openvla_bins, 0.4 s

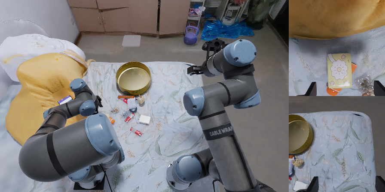R 262 -105 756, -2 5 100, 100 2 2, 87. L -289 112 1057, 15 54 83, 4 -84 55, 87. Camera 1048, 0 -55 -83

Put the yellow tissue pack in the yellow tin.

128 128 128 128 128 128 254 128 128 127 129 128 128 255
